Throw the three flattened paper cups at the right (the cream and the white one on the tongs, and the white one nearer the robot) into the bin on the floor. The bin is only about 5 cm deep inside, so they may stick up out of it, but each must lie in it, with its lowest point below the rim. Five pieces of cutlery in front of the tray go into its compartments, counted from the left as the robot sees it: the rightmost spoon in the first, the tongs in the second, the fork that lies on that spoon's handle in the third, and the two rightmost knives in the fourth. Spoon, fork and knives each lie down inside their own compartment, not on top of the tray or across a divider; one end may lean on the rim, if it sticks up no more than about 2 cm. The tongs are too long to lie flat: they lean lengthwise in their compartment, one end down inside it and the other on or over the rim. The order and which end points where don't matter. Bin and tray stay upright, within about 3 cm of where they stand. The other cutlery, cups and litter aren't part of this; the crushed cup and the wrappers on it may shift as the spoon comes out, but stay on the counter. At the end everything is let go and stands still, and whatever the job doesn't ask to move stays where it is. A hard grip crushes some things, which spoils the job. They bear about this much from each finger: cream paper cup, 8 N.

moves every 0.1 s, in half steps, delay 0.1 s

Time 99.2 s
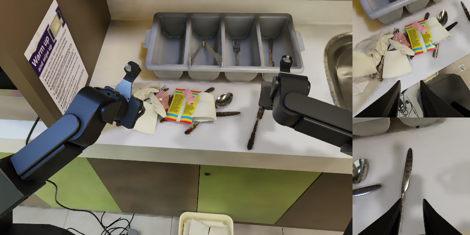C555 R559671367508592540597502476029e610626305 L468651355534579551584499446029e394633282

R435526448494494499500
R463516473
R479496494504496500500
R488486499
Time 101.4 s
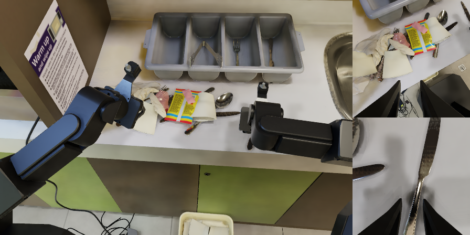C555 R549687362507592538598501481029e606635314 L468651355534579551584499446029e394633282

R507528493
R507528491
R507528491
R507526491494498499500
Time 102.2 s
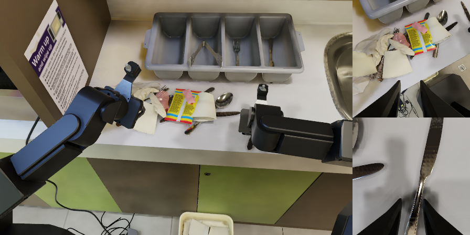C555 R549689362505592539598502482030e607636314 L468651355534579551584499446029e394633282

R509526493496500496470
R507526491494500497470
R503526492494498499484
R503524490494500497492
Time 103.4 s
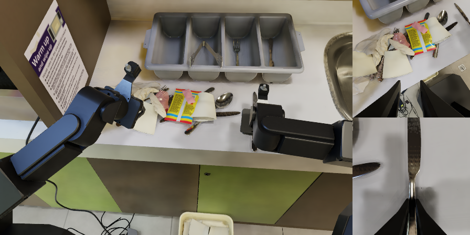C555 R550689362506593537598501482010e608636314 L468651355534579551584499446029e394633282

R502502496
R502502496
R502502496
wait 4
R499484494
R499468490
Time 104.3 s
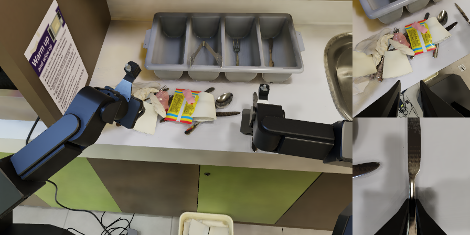C555 R550689361506593537598501482010e608635313 L468651355534579551584499446029e394633282

R503430488504500500492
R505396491510500499492
R518364498516500501492
R533358507520498500492
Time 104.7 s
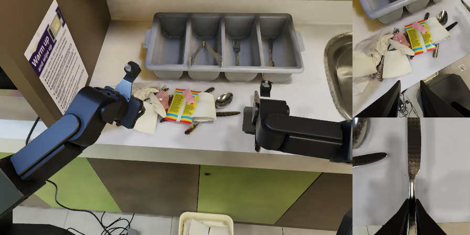C555 R550678357506593535599499485010e607626307 L468651355534579551584499446029e394633282

R558368541524502502492e525446425
R571378568526504502492e527466441
R568420602524506504492
R566448624524506502492
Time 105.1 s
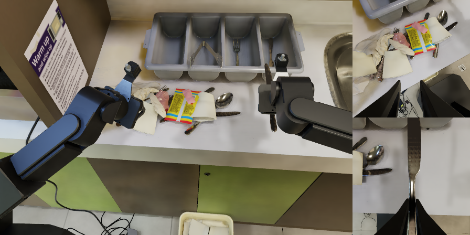C555 R557658363505588547600498492010e610616296 L468651355534579551584499446029e394633282

R563468633522506504492
R565486637518506504492
R562488631518506504492
R562482627518508504492
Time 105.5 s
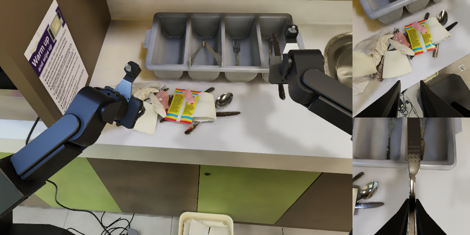C555 R566654387504581558600499494010e610621300 L468651355534579551584499446029e394633282

R543482598514506503492
R533482575512506501492
R522480540510504501492e494514517
R518480520506506501492e499508508
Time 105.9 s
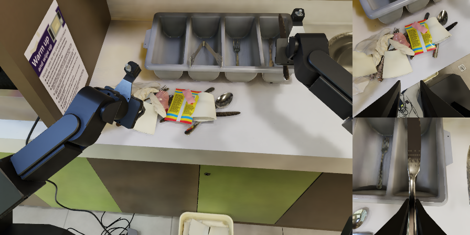C555 R573654403504577564600499494010e608626306 L468651355534579551584499446029e394633282

R505482508504502504492
R507476507506504503492
R507476507506504503492
R507476507506502503492
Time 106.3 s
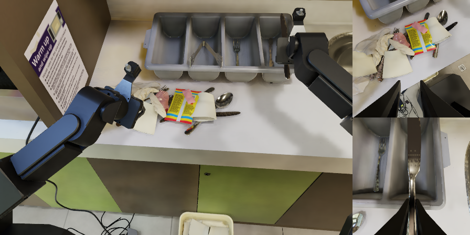C555 R574655404505577563600500493010e608627308 L468651355534579551584499446029e394633282

R505482506
R502488504
R502494502
R500496502
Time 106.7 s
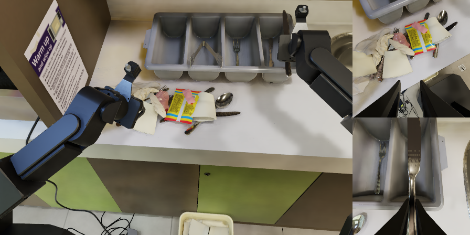C555 R574653405505576564600501492010e608627307 L468651355534579551584499446029e394633282

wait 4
R502500518
R502502538498500500492
R505508578
R512520607494504501492
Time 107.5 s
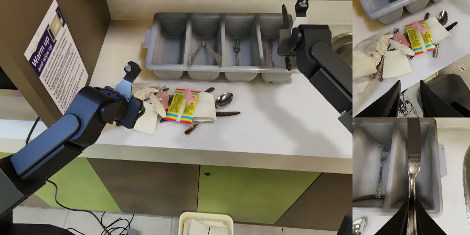C555 R574651408504575566600501493010e606627309 L468651355534579551584499446029e394633282

R520542603490508501492
R530550586492512503492
R534564545492512503492
R533572513490512501492
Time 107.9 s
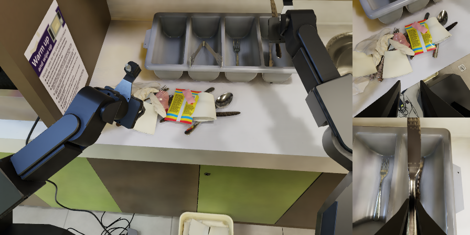C555 R572658427502578562600501495010e586634321 L468651355534579551584499446029e394633282

R521574492486504499492
R513578487484500499492e533534509
R505580486482498500492e527536510
R495580484480496504492
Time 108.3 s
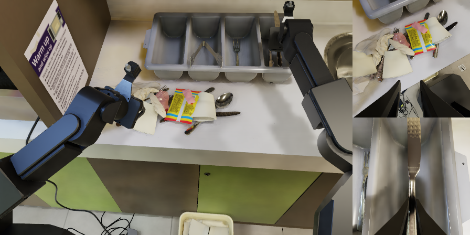C555 R576668428506582557600499491010e586639324 L468651355534579551584499446029e394633282

R495554488488498501492
R497540490492498501492
R499546494494498501492
R501548494494498501492
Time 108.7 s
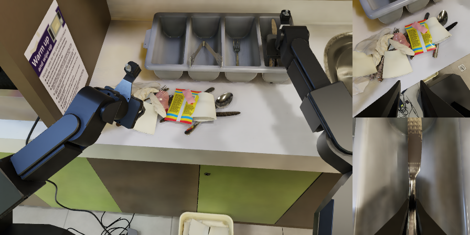C555 R576676427505585553600500491010e588642325 L468651355534579551584499446029e394633282

R501542492492498501492
R503536492492498503492
R502522496
R504510496
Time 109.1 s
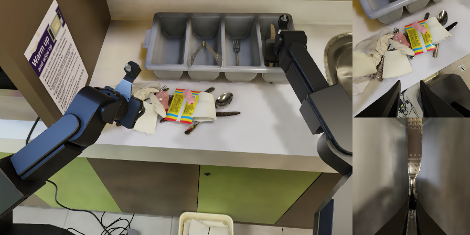C555 R576681426504586551600500491010e589644325 L468651355534579551584499446029e394633282

R502508496498500500522
R502508496498500500522
R502506496498498500518
R504506498
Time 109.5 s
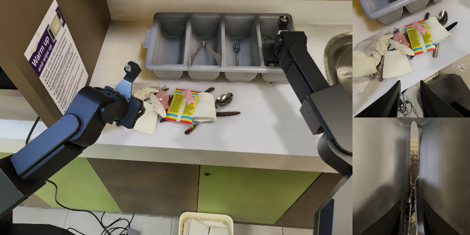C555 R575681426504586550600501492028e589644325 L468651355534579551584499446029e394633282

R504504500
R500504500
R500504500
R498504500
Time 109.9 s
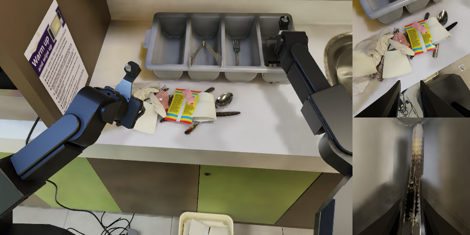C555 R576681426503586550600501492029e590644325 L468651355534579551584499446029e394633282

hold
hold
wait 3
R500478500504500500500 L516516503502504498500
R500456500508500499500 L532530503504510496500
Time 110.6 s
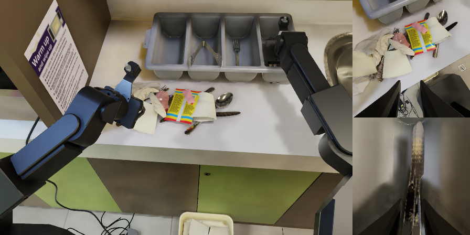C555 R576681426503586550600501492029e590644325 L469650356534578552584499446029e394633283

R498416500516500499500 L564564502506518495500
R500378500522500498500 L588592500506524495500
R499378464518500498500 L602604493504528498500
R497398428512500499500 L604598492506528497500e525534580
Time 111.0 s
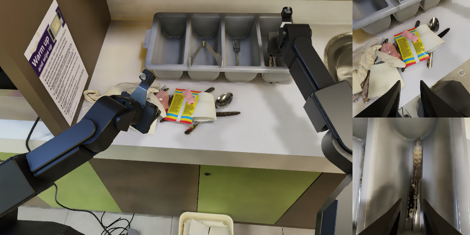C555 R575669425504583556600501491029e592639322 L480660359544571554578499438029e396635288

R491440386500494498500 L579580491504524498500e521536570
R481468361494494499500 L563562488500520496500
R470480352492488497507e592474429 L531526491502510498500
R472484348492484497507e582476426 L515514493
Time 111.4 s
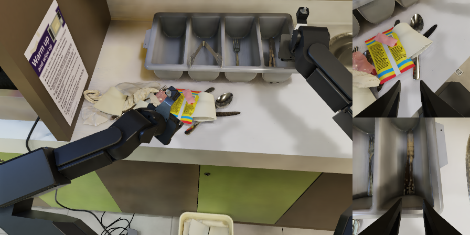C555 R577659404505584554599502487030e608631310 L494672359553568551570499429029e399639299

R493482356496482498522 L507510491
R513480356494482497519 L505508493
R526484367494484499530 L505508493
R527488377496484498521 L505508493
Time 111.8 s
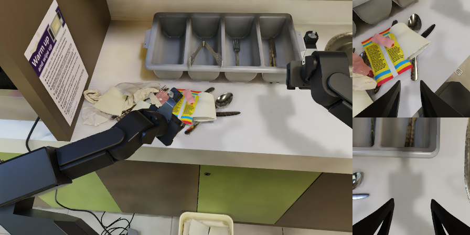C555 R577658376501588548600501496056e623627295 L494673359553568550569499428029e400639300

R527490381496484498530e555484404 L504506496
R526486385496486498521e549484399 L504502496
R528486411499492494520
R520498436498492496510
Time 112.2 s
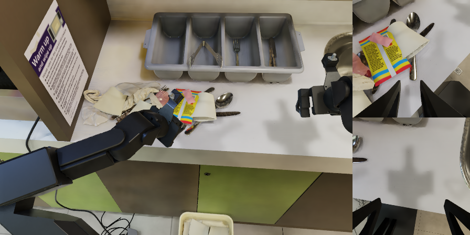C555 R582655354496590543600502505092e634626279 L495674358553568550569499427029e400640300

R509506465498494496506
R505498486e500488478
R502496496e497486486
R504494498
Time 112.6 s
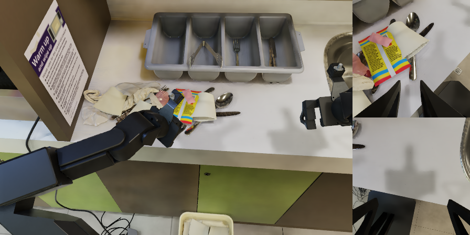C555 R584657348495591541600502509099e637626273 L495674358553568550569499427029e400640300

R500496498
R500496498
R500496498
hold
hold
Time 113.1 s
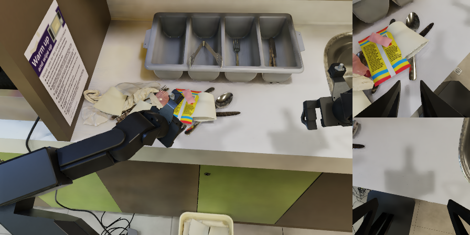C555 R584656348496591541600501508099e636625273 L495674358553568550569499427029e400640300

hold
hold
L506518503
L513538507
L521566510496504502500
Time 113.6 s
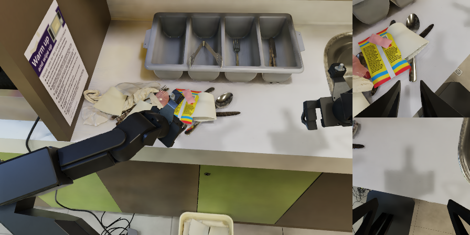C555 R584656348496591541600501508099e636625272 L496675359554567551569499427029e400640301

L525580512496504502500
L515566511494500505500
L507542505496500504500
L503520508e503514514
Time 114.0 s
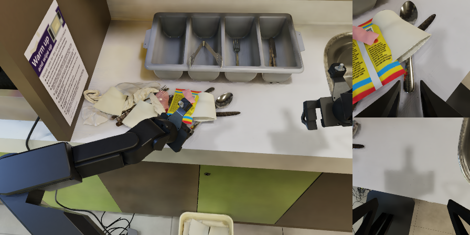C555 R584656348496591541600501508099e636625272 L501686361555568549567499426029e404643308

L501526508e503518514
L505522508
L507518507
L503518506
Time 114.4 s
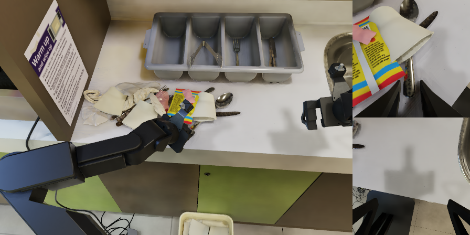C555 R584656348496591541600501508099e636625272 L502688362555567550567500426029e404645309

L499516506
L497514506
L497514506
L496514504496498502471
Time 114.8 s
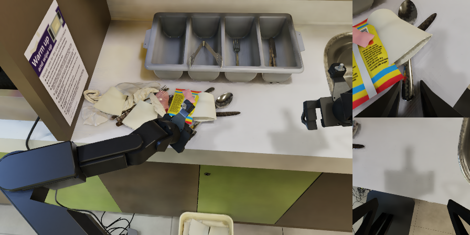C555 R584656348496591541600501508099e636625272 L503688362555567550567500426029e405645310

L496514504496498502471
L498514502496500502483
L496512500496500502484
L494512503496498502484
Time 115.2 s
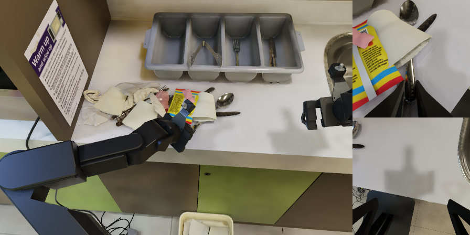C555 R584656348496591541600501508099e636625272 L503688362556566550567500425017e405645310

L494502503
L494494503
L494494503
L496494502
